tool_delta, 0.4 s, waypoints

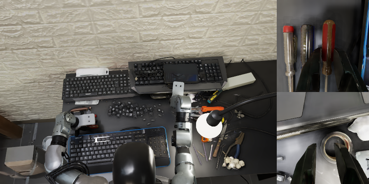R 163 974 478, 11 87 49, 98 -2 -18, 23. L -256 998 353, 40 91 12, 12 7 -99, 15. Camera 1014, -2 88 48, 100 2 0

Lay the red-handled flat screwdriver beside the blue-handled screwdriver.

R504497502501499503499 L499500499500500500485
